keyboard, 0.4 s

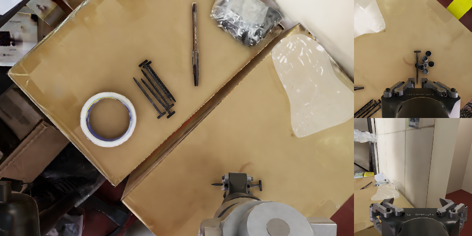R 491 540 -181, -24 28 93, 97 -1 25, 102. L 129 626 -140, 10 100 1, -3 1 -100, 13. Camera 720, 7 100 -4, 100 -7 0

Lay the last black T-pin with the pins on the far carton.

L> d2 f17 s1
